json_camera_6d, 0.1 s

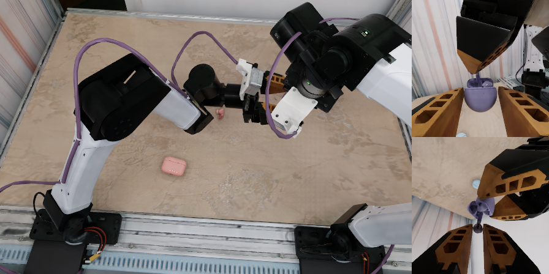R 206 -98 596, 18 -1 98, -82 -56 14, 15. L 176 -82 632, 96 10 -28, -21 90 -38, 49. Camera 716, 2 -48 -87
{"right": {"position": [0.206, -0.098, 0.596], "rotation": [-0.545, 0.831, 0.111, -0.819, -0.556, 0.141], "gripper": 0.015}, "left": {"position": [0.176, -0.082, 0.632], "rotation": [-0.211, -0.416, -0.885, -0.205, 0.904, -0.376], "gripper": 0.049}}

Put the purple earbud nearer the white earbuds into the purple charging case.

{"right": {"position": [0.202, -0.113, 0.598], "rotation": [-0.596, 0.783, 0.181, -0.782, -0.616, 0.089], "gripper": 0.011}, "left": {"position": [0.178, -0.082, 0.638], "rotation": [-0.194, -0.436, -0.879, -0.205, 0.894, -0.398], "gripper": 0.045}}
